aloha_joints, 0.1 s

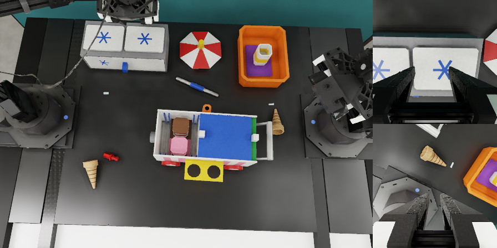R joints 1 -42 35 -1 89 -29, 0 -296 232, 0 17 -98, 86 50 9, 17. L joints 33 2 14 14 67 -61, 247 168 154, 25 1 -97, -1 -100 -1, 46. Camera -219 13 791, 26 0 -97, 3 -100 1
[0.583, 0.038, 0.247, 0.241, 1.171, -1.058, 0.79, 0.019, -0.736, 0.605, -0.010, 1.548, -0.509, 0.29]

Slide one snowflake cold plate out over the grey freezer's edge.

[0.653, 0.158, 0.106, 0.129, 1.227, -0.939, 0.81, 0.019, -0.736, 0.605, -0.010, 1.548, -0.509, 0.29]
